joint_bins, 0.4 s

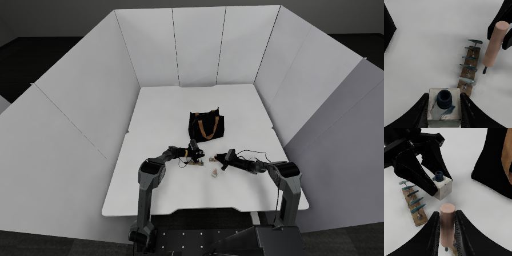R joints 11 121 -51 -57 -56 20, 407 -74 100, 50 80 -33, 85 -53 -1, 13. L joints -15 131 -82 94 -45 -55, 449 20 72, 25 -81 -53, -96 -29 0, 27. Camera -56 78 963, 63 0 -78, -1 -100 -2

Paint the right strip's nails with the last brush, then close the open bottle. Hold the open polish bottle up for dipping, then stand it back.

128 128 128 128 128 128 0 128 128 128 128 128 128 0
